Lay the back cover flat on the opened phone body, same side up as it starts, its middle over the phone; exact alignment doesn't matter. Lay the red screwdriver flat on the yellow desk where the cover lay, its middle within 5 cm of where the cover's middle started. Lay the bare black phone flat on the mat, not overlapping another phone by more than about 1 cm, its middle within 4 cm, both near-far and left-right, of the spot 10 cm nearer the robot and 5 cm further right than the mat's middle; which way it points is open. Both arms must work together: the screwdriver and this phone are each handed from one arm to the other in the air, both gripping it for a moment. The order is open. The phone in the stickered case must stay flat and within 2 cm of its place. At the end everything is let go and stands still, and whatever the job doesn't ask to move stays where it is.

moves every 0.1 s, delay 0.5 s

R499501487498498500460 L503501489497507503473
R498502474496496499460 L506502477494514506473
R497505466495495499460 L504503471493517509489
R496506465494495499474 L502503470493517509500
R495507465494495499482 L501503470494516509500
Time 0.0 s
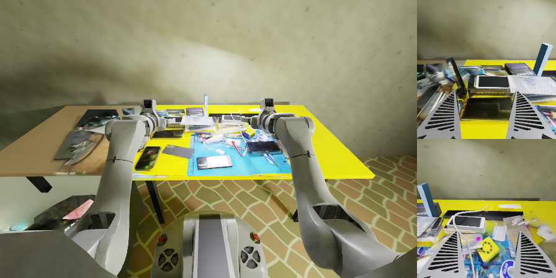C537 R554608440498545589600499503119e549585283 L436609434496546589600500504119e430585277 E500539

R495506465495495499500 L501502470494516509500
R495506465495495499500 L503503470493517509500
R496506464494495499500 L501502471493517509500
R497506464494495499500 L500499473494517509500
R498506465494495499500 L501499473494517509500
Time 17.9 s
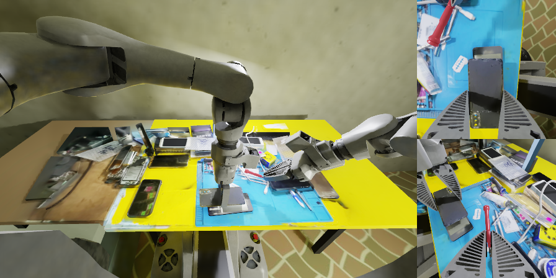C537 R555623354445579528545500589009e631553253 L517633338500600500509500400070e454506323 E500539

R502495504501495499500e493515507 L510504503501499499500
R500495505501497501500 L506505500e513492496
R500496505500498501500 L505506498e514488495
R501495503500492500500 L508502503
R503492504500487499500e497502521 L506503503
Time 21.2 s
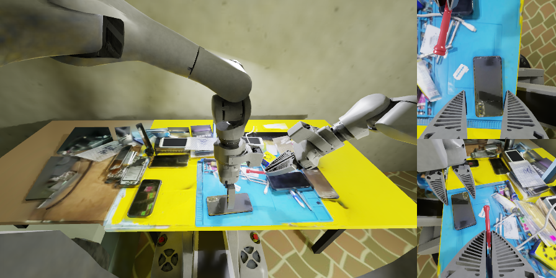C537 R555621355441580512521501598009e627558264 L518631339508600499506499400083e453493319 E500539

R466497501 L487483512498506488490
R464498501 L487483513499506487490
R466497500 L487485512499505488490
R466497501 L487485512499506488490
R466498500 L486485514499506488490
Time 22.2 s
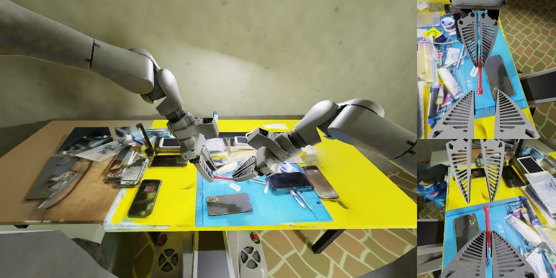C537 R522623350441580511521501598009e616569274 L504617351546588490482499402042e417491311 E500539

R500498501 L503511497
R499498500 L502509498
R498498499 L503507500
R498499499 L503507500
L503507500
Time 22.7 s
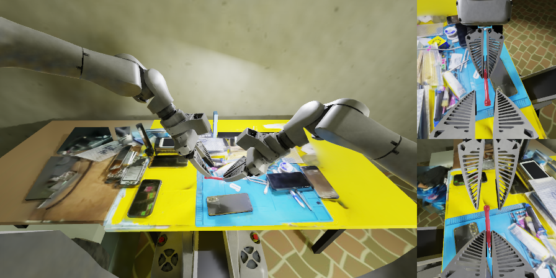C537 R517623351441580512522501598009e613571277 L505618352550586488479499402040e413495310 E500539

L503507499
L503506499
L503506500
L501504500
hold
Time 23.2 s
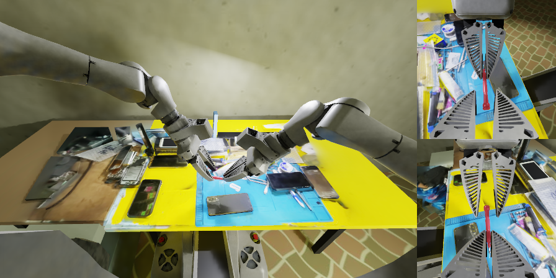C537 R517623351441580512521501598009e614571278 L506621352550586488479499402040e414498312 E500539

hold
hold
L500501500500500500495
L500500500500500500495
L500500501500500500490
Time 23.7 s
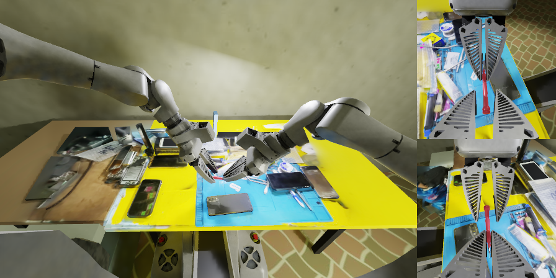C537 R517623351441580512521500598009e614571278 L507623352550586488479499402040e415499313 E500539

L500500501500500500490
L500500500500500500490
L500500500500500500490
L500500500500500500490
L500500500500500500491
L500500500500500500493
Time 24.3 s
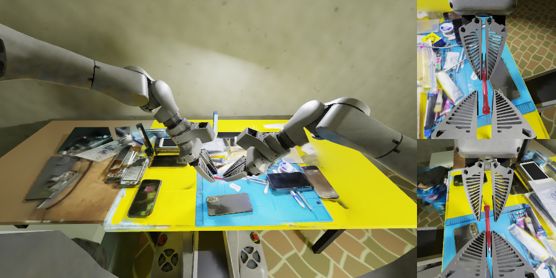C537 R517623350441580512521500598009e614571278 L507623352550586488479499402026e415499313 E500539

L500500500500500500495
L500500500500500500495
L500500500500500500505
hold
hold
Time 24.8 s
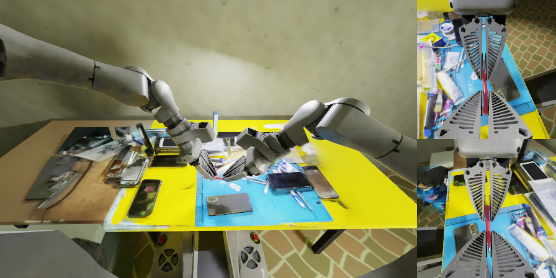C537 R517623350441580512521500598009e614571278 L507623352550586488479499402013e415499313 E500539

hold
R501500500500500499532
R501500500500500499532
R501500501500500499521
hold
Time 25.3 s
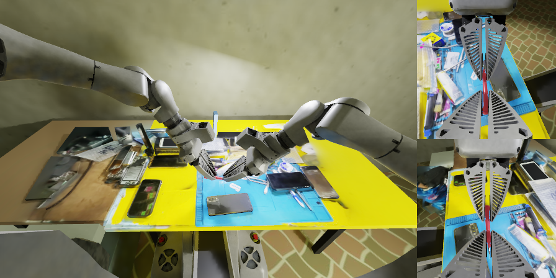C537 R517623350441580512521500598009e614571278 L507623352550586488479499402013e415499313 E500539

hold
hold
hold
L485501504
L471502507
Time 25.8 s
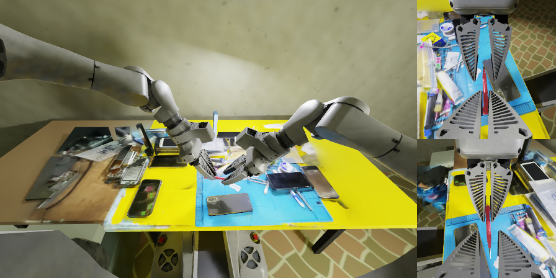C537 R516622350441580512521500598040e614571278 L507623352550586488479499402013e415499312 E500539

L463501510
L475499509
R503498498500499501540 L475503508501501499500
R506495497501499501540 L470507508501503500500
R508495496500499502540 L464511508500503500500
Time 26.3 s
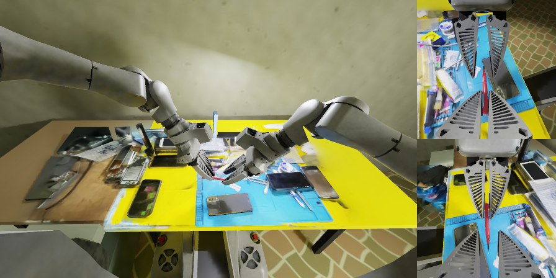C537 R517622351442580512521500598040e614570278 L502624352550586488479499402013e413499311 E500539

R504498493499499501530 L476508505e491512497
R504498494499499501520 L476509504500503499500e491514497
R505495494500499502507 L470511504500504499500
R506495493 L464514505499503500500
R504499493 L476510504
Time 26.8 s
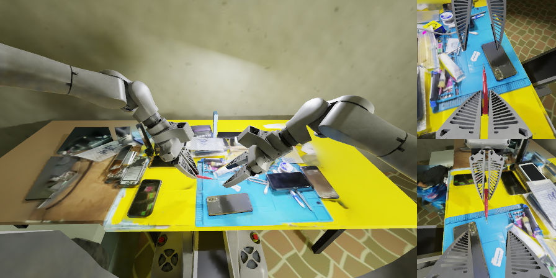C537 R519621351441579513520499598085e615569277 L487626356549586488475500403013e407502308 E500539

R503498493 L483515502500502500500
R503496494 L486518501
R502497494500499502500 L488519500
R502497495 L490516499499502500500
R502499494 L492513499
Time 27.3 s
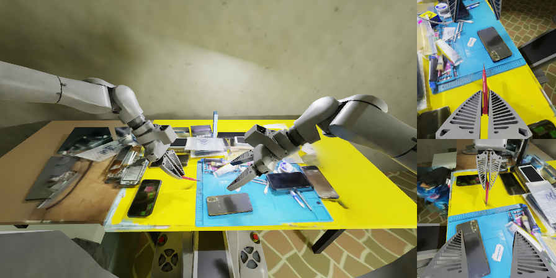C537 R522619349440579513519499598104e618568274 L474631358549586485471500404013e404507307 E500539

R502499496 L494510500
R500499496 L496507500
R501498496499498501500 L498506500
R502496495 L500505499
R504495497 L500504499
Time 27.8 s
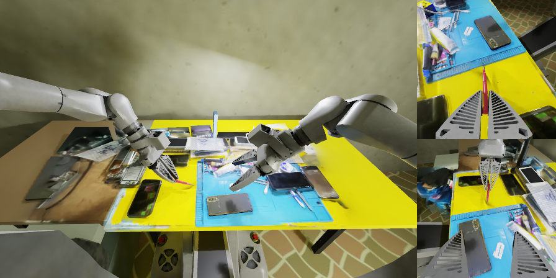C537 R523617348439578513519499598104e620566272 L468638358549586484469500405013e405512308 E500539

R504496496500500502500 L500504500
R503497495 L500504501
R502500495 L500503501
R500500497
R499500498
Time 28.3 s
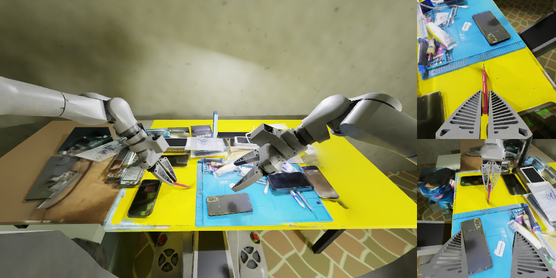C537 R525615347438578512518499598104e621565271 L467641358549586484468500405013e406514309 E500539

R499500498
R499500498
R499499498
hold
hold
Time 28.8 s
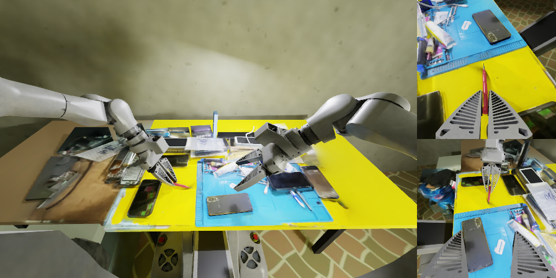C537 R526615346437577511518500598104e622564269 L467642358549586484468500405013e406515310 E500539

hold
L500501500500500500517
L500501500500500500517
L500500500500500500511
hold
hold
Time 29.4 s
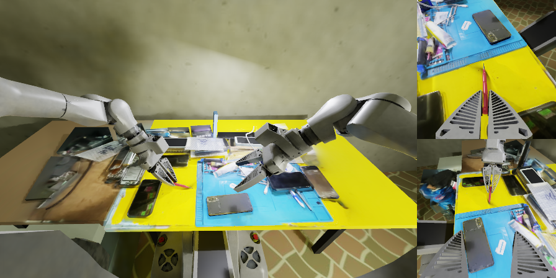C537 R526615346437577511517500598104e622564269 L467642358549586484468500405015e407515310 E500539

hold
hold
L498481506500498500500
L497462512500496500500
L493469525500492500500
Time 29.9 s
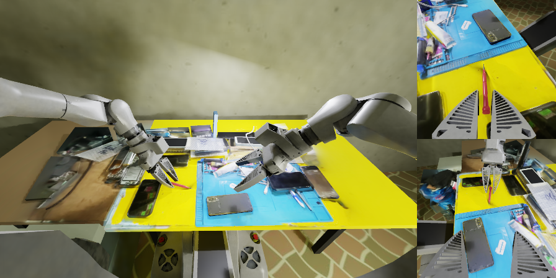C537 R526615346437577511517500598104e622564269 L467641358549586484468500405028e406514309 E500539

L491486534500489500500
L489498535500488501500
L490502533499488500495
L490502534499487500495
L490503531499488501493
L494502519500493500500
L497507514500495500500
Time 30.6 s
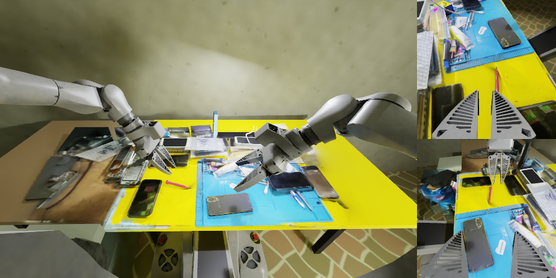C537 R526615346437577511517500598104e622564269 L463632372551586492483501401027e407511310 E500539

L497510514499496500500
L498510514499496500500
L499509510499497500500
L500507507500497499500
L501506506
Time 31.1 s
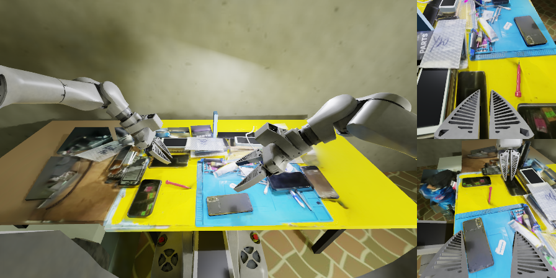C537 R526615346437577511517500598104e622564269 L459633383551586499497501400020e411514312 E500539

L501505505
L501503503499499500500
L502504501
L502505500
L501507499
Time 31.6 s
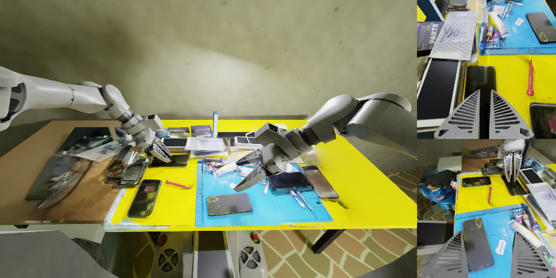C537 R526615346437577511517500598104e622564269 L457637389551586502503501400020e415518315 E500539

L501504500
L502502499
L502500499
L502500499
L503500499
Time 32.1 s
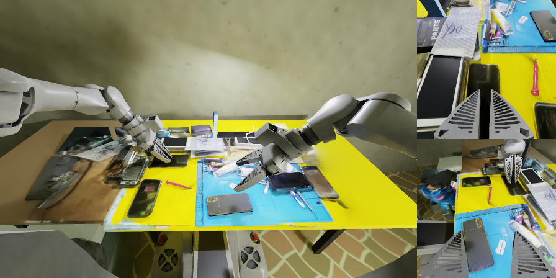C537 R526615346437577511517500598104e622564269 L457640390550586502504500400020e417521316 E500539

L502499499
L502499500
hold
hold
hold
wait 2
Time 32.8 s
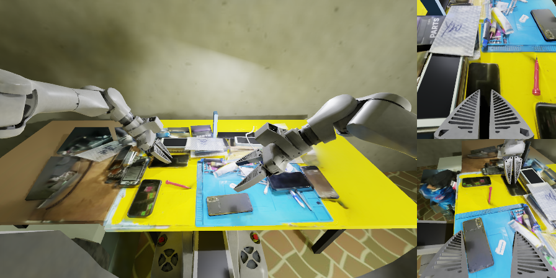C537 R526615346437577511517500598104e622564269 L457640390551586502504500400020e417521316 E500539

L501502500
L502503500
L502503500
L501503496
L500504492
L497505488
L494505487
L494505490
L493505490
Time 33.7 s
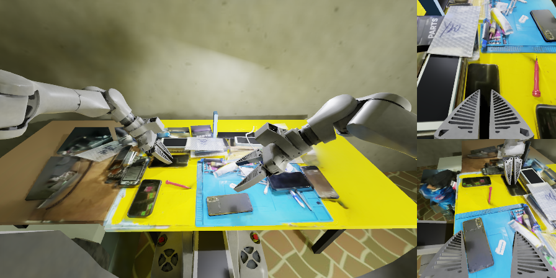C537 R526615346437577511517500598104e622564269 L459640389552586502503500400020e416521316 E500539

L493505490
L493505489
L492504490
L492505490
L493505491
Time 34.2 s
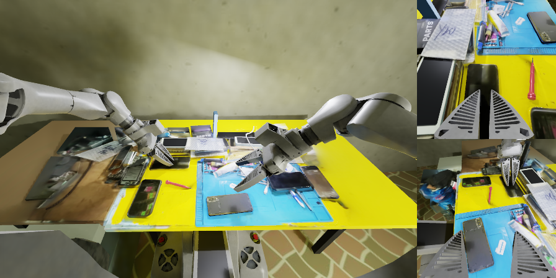C537 R526615346437577511517500598104e622564269 L459640386552585502504501400019e412519313 E500539

L494505492
L494505494
L494505495
L494505496
L494505497
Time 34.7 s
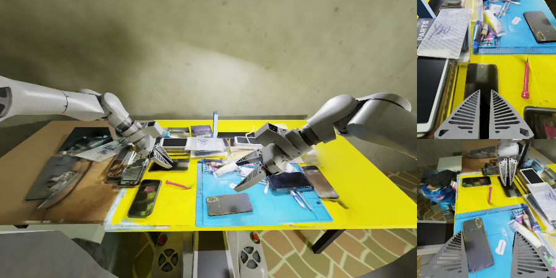C537 R526615346437577511517500598104e622564269 L459640382552585502504501400019e409517311 E500539

L500500500500500500500
hold
hold
hold
hold
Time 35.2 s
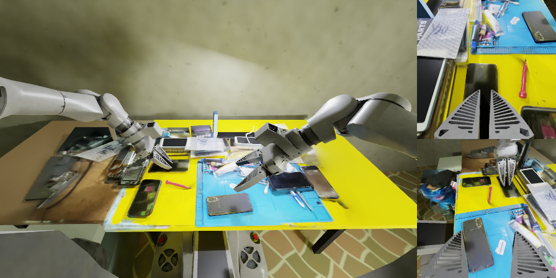C537 R526615346437577511517500598104e622564269 L459640381552585502504500400019e408516311 E500539

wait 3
L499495500
L499490500
L494492503500500507540
L488497505500500513540
L494496506501500509540
L495496505501501508540
L491500504500501510531
L493499505500501510514
L497498504500500506500
L497498503501500506500
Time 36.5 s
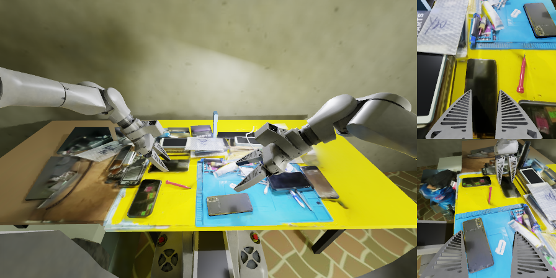C537 R526615346437577511517500598104e622564269 L456638382543590502504500400066e409512311 E500539

L494500503501500507500
L494499504500501508500
L494499504500501508500
L496499504500500506500
L498499502
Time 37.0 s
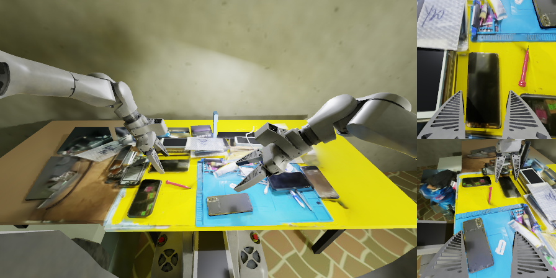C537 R526615346437577511517500598104e622564269 L452639382530595501503500400096e413508313 E500539

Le498501499
hold
hold
hold
hold
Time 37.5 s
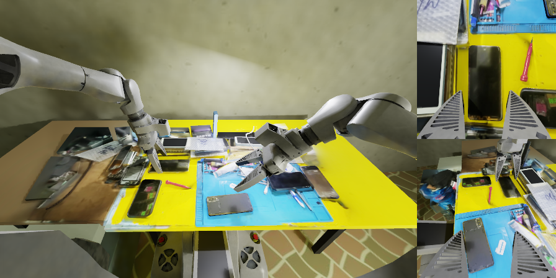C537 R526615346437577511517500598104e622564269 L450639383520598500503500400096e416505315 E500539

hold
hold
L503502501501500499500
L505504500
L503504500
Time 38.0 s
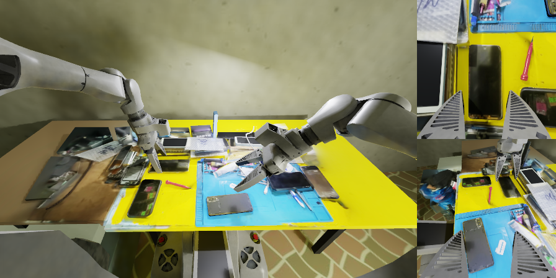C537 R526615346437577511517500598104e622564269 L450639384520598500503500400096e416506315 E500539

L502504500
L501506501
L501507501
L500505502
L501504502
L501504502
L501502502500500499460
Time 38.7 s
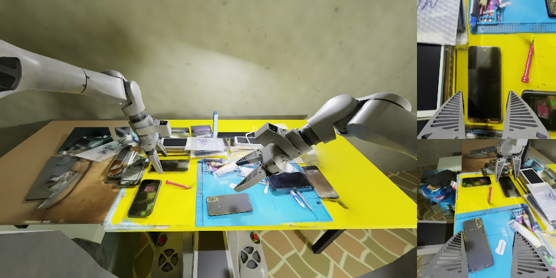C537 R526615346437577511517500598104e622564269 L451641383520598501502500400096e416507315 E500539

L501500502500500499460
L501500501500500500460
L501500501500500500460
L501500501500500500460
L500500501500499500460
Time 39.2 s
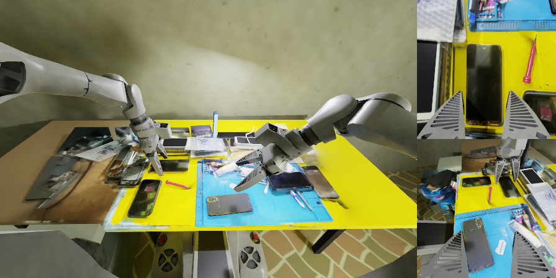C537 R526615346437577511517500598104e622564269 L451643383521598501503500400077e416508315 E500539

hold
hold
hold
hold
R500501501 L501485497
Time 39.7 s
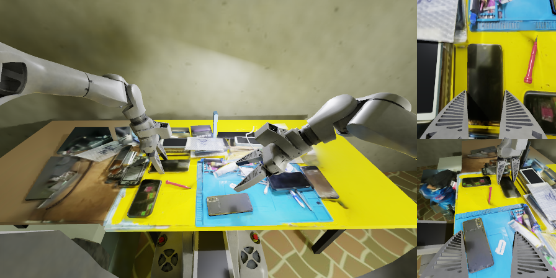C537 R526615346437577511517500598104e622564269 L451643383521598501503500400077e416508315 E500539

L501471494
R499501501 L500464494
L509470490501502500490
L519476484
R501499502 L521481484500503500490
R501499502 L523488484500503500490
R500500502 L528493482500503500490
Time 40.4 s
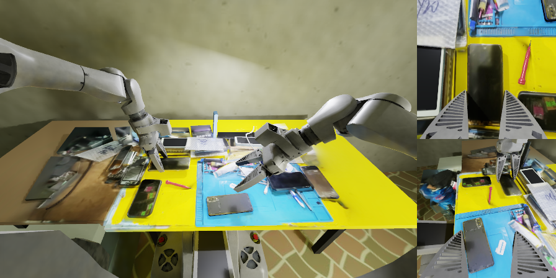C537 R526615346437577511517500599104e622564269 L452635382521598501503500400077e414503313 E500539

L530496482500504500490
L530496482500504500490e502500501
L531497481500504500490e502501502
L527501479500504501490
L528501479500504501490
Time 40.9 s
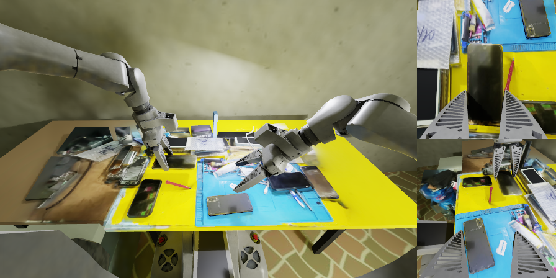C537 R526615346437577511517500599104e622564269 L463628373521598500499500400077e413497311 E500539

L531498479500504500490
L530498480500504500490
L529499480500504501490
L531499479500504501490
L530500479499504500490e511505507
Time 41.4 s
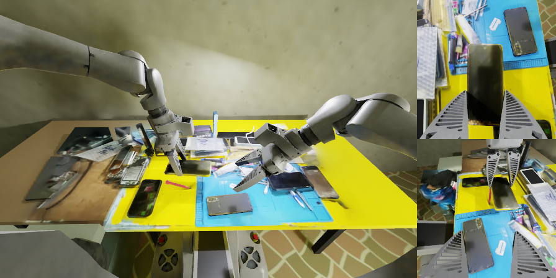C537 R525615346437577511517500599104e622564269 L478626365521598499493501400077e415495312 E500539

L529500479499504500490e511507507
L528502478499504501490
L529501478500504501490
L517501487
R494507501 L505501494
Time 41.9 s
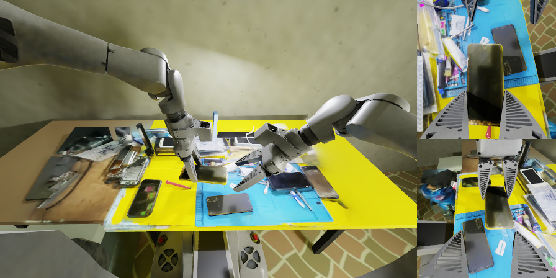C537 R526615346437577511517500598104e622565269 L495624357521598498487501401077e421495315 E500539

R489514502
R488513503
R493506503
R494504503
R494506502
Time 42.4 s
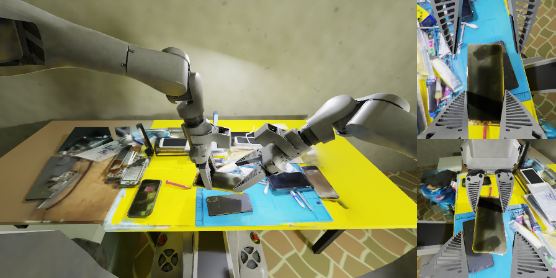C537 R525617346437577511517500598104e621565269 L505625350520598497483501402077e426496317 E500539

R493506502
R494505502
R495504502
R496504501
R496504501
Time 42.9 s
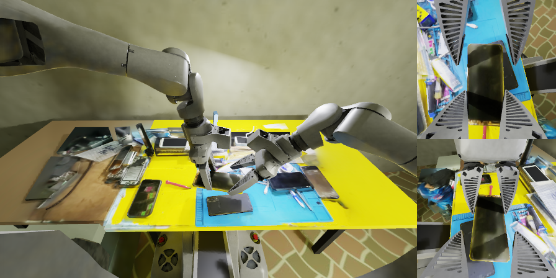C537 R521621347437577511517500598104e619568270 L505625350520598497482500402077e426496317 E500539

R496504501
R497502501
hold
hold
hold
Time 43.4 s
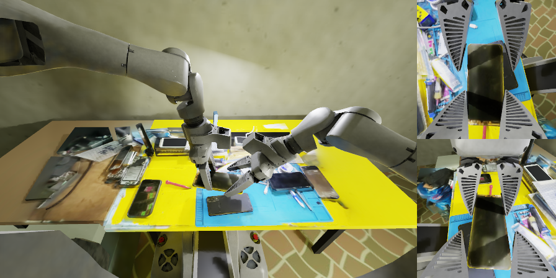C537 R518624347437577511517500598104e617570271 L505625350520598497482500402077e426496317 E500539

R500500500500499501460
R500500500500499501460
R500500499500499500460
R500500499500499500460
R500500499500500500460
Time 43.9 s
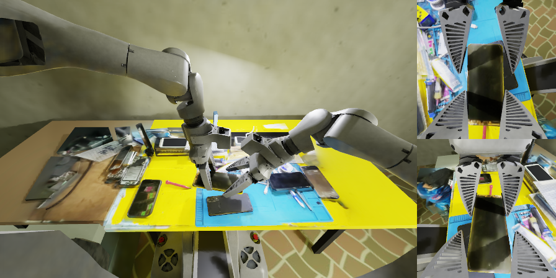C537 R518625347437577511517500598104e617571271 L505625350520598497482500402077e426496317 E500539

R500500499500500500460
hold
hold
hold
hold
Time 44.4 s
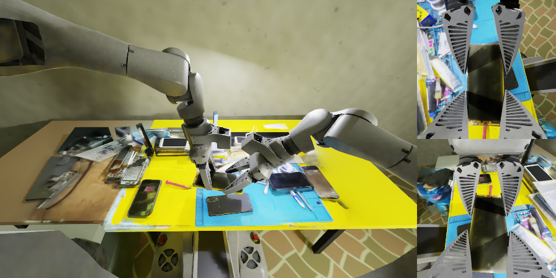C537 R518625348436576511517500599082e617571271 L505625350520598497482500402077e426496317 E500539

L500500501500500500526
L500500501500500500526
L500500501500500500524
hold
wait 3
L496486500
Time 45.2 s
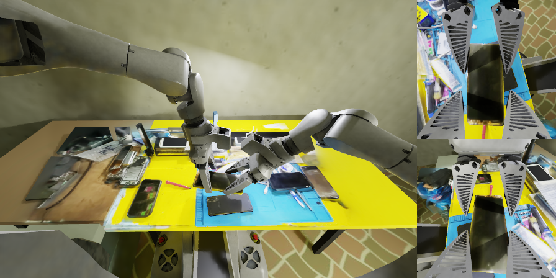C537 R518625347437577511517500599082e617571271 L505625349520598497482500402100e426495317 E500539

L492471500
L493473501
R514501495 L487480502500499497500
R527502489500502500490 L479485499499499496500
R532506481 L476485501499499495500
R532510477498502500490 L476486501499500495500
R533510478 L474488501499500495500
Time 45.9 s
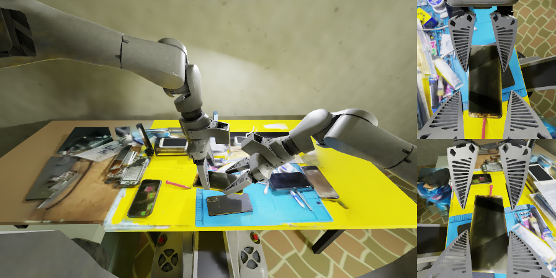C537 R519624348436576511517500599082e619569268 L502617350521598497482500402101e421492313 E500539

R532512476497502500490 L474489500499500495500
R532512475497502500490e502500464 L485492500499499496500e478506487
R532513473497502500490e497506463 L496496500e490506494
R530513475497502501490 L500501498
R530512476497502501490 L499501498
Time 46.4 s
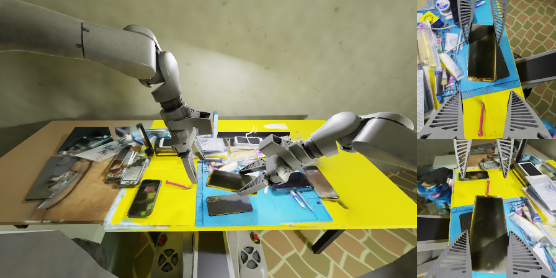C537 R535623344437576516522497598082e625564256 L490611349528596495482500402101e410490307 E500539

R532510478497502500490
R531509479498502500490
R531508480498502501490
R532508480498502501490e500491474
R532507482499503500490e502487476
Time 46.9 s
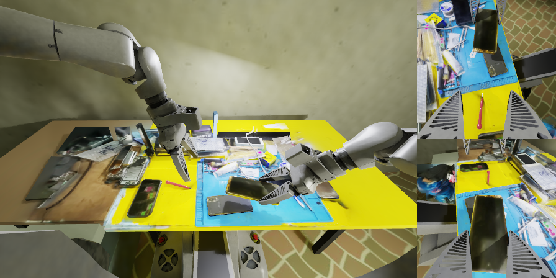C537 R552626336438576517525499597082e627562241 L487609349531595494483500401101e405491303 E500539

R523516483
R515522486
R513521491
R510517494499501501490e503491495
R506512495e505488497
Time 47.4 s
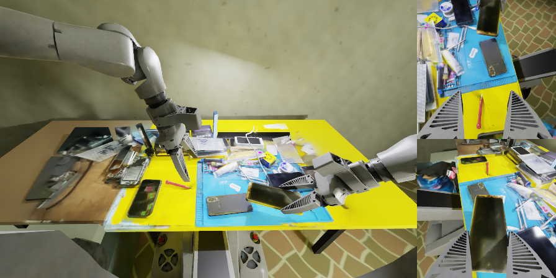C537 R568628330439577520529499596082e626560230 L487609349531595494483500401101e405491303 E500539

R502511495
R500509498
R498507498
R499505500
R499505501e504492502
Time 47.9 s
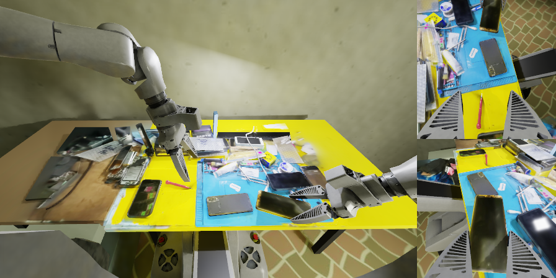C537 R575634324438576520531501595082e628557223 L489608346531595494483500401101e406490300 E500539

R499506501e505491503
R499506498
R499506498
R498506498
R498503499
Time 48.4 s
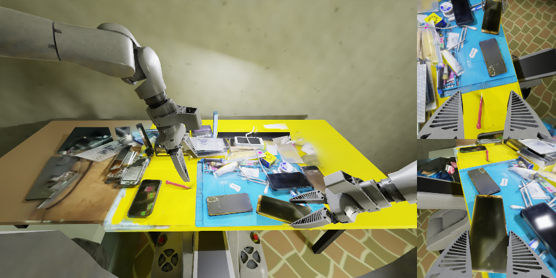C537 R574639327438576520531500595082e627556226 L487609349531595494483500401101e405491303 E500539

hold
hold
hold
hold
hold
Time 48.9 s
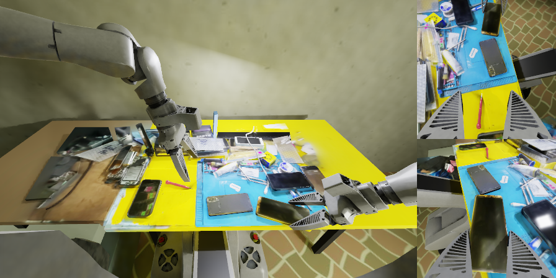C537 R574641326438577519531501595082e628555227 L487609349531595494483500401101e405491303 E500539

R499500501501500500514
R499500501501500500512
R500500500500500500512
hold
hold
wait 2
